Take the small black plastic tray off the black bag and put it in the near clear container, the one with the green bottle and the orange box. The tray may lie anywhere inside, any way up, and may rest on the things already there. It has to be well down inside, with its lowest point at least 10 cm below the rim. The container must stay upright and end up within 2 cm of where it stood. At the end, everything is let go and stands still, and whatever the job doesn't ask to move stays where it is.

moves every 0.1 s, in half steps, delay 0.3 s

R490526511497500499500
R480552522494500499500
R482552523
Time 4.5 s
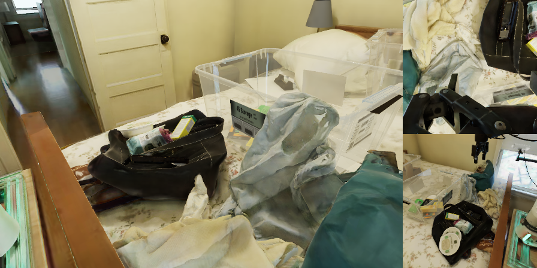C530 R490511384499600493466507594087e382445338

R478564528493502497500
R478568528490502495500
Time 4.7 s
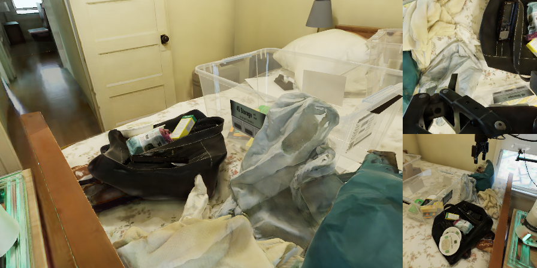C530 R489512385499600492466507594087e382445338

R476578529489502493500
R474584530486502492500
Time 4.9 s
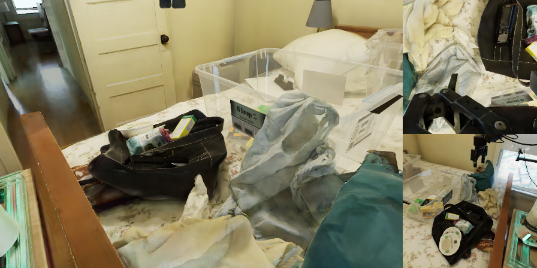C530 R487517387498600491465508594087e382445338

R474588530484502493500
R476588529484502493500
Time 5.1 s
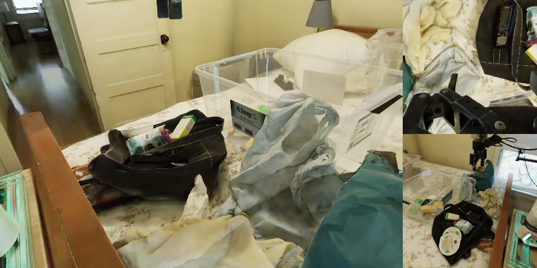C530 R485522389498599489465510593087e382445339

R478588528484502493500
R479588527484502493500
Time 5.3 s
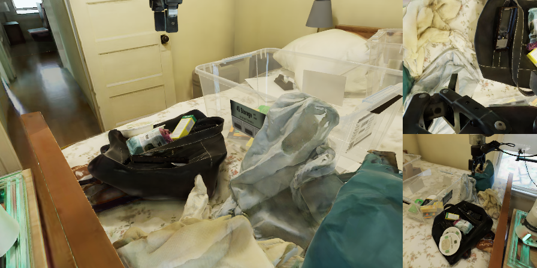C530 R483528392499599486465513593087e382445339

R479588527484502493500
R481588526484500493500
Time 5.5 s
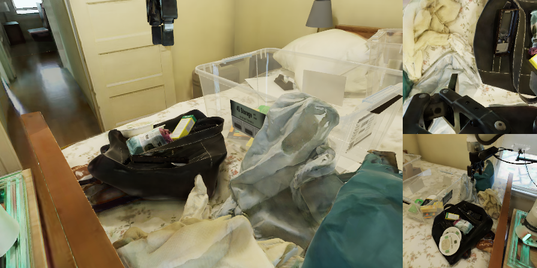C530 R480535394499598482465517592087e383445341

R482590523484500493500
R482590523484500493500
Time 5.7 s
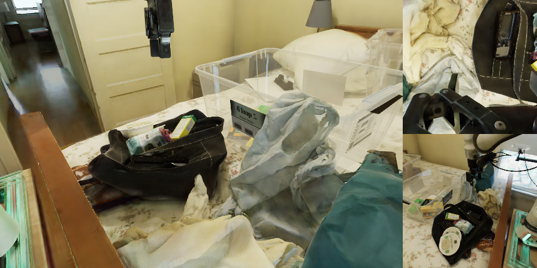C530 R478542397500598478466521592087e385445342

R485592521484502493500
R485592521486502492500
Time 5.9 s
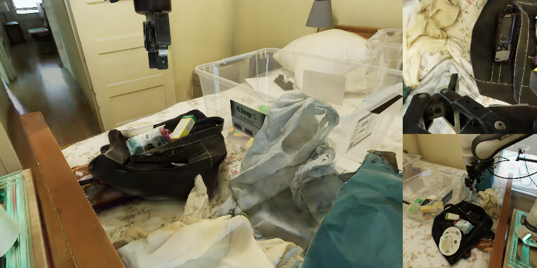C530 R476548399500597474465525591087e387445344

R487594520486502492500
R491592515489502493500
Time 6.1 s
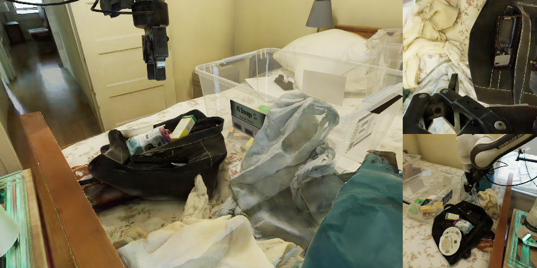C530 R474555400501595470465528589087e390446347

R493586511490500495500
R497574507492500495500
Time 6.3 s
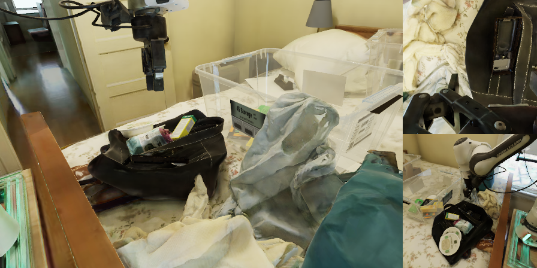C530 R472562402502594466466532588087e393446349

R499562506495502496500
R501548506495502496500
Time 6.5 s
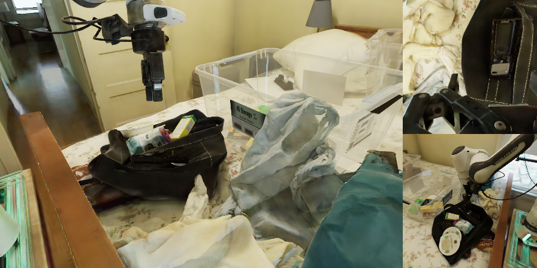C530 R471569403503593463466535587087e397447352

R502538503
R504530502
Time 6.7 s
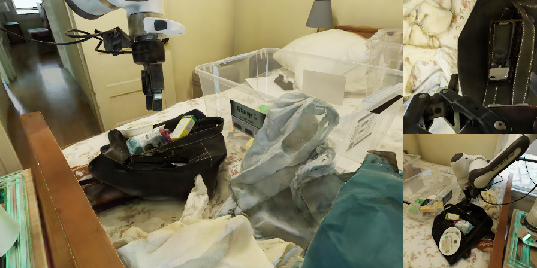C530 R470575403503592461466537586087e400448354

R505524504
R504522502
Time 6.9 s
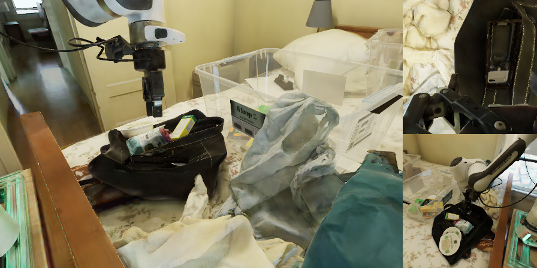C530 R469579403502592460466538586087e402448356

R506520501
R504520500
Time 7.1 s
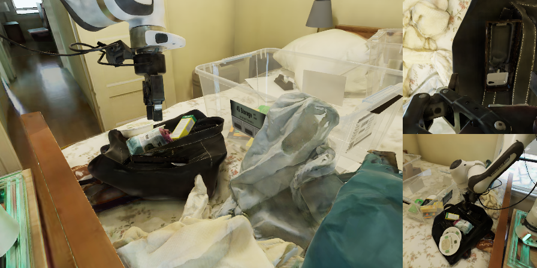C530 R469581403502591460466539586087e404449357

R504520500
R504514500
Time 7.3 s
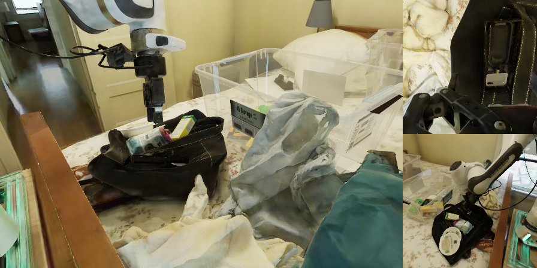C530 R469582403502591459466539586087e405449357

R504510500
R506504499
